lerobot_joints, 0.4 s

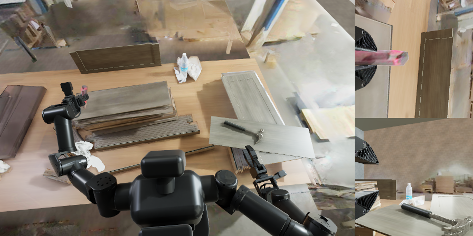R joints 104 -42 -50 -127 -144 10 51, 244 -447 282, 98 18 0, -1 0 -100, 45. L joints -58 48 -13 -71 50 65 3, 689 520 334, 82 8 -57, 12 -99 4, 23. Camera -175 -42 1289, 55 -3 -83, -8 -100 -2
{"right_j1.pos": 104.3, "right_j2.pos": -41.9, "right_j3.pos": -50.4, "right_j4.pos": -127.1, "right_j5.pos": -144.1, "right_j6.pos": 10.2, "right_j7.pos": 50.6, "right_grip.pos": 43, "left_j1.pos": -57.8, "left_j2.pos": 48.0, "left_j3.pos": -12.9, "left_j4.pos": -71.5, "left_j5.pos": 49.8, "left_j6.pos": 65.4, "left_j7.pos": 3.1, "left_grip.pos": 22}

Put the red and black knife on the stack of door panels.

{"right_j1.pos": 104.3, "right_j2.pos": -41.9, "right_j3.pos": -50.4, "right_j4.pos": -127.1, "right_j5.pos": -144.1, "right_j6.pos": 10.2, "right_j7.pos": 50.6, "right_grip.pos": 43, "left_j1.pos": -64.8, "left_j2.pos": 50.7, "left_j3.pos": -25.9, "left_j4.pos": -68.6, "left_j5.pos": 60.1, "left_j6.pos": 66.1, "left_j7.pos": 8.1, "left_grip.pos": 0}
